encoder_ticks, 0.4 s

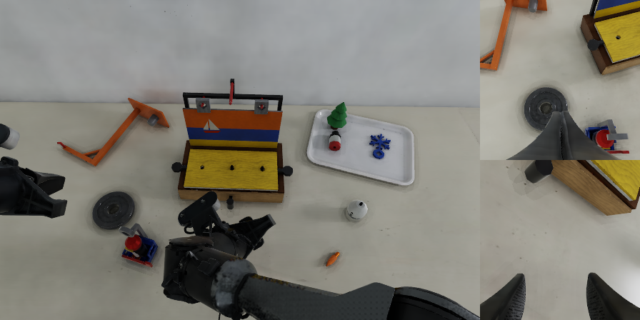R joints 61 122 -80 -41 62 55, 304 -21 71, 48 -32 -82, 36 -78 52, 46. L joints 6 68 -49 -25 40 40, 317 276 236, 61 -21 -77, -33 -95 0, 0. Camera 91 -20 628, 58 2 -81, 4 -100 0
2742,3433,1135,1578,2750,2673,46,2115,2826,1489,1763,2508,2505,0

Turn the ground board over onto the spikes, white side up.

2602,3415,1127,1754,2767,2328,46,2115,2826,1489,1763,2508,2505,0
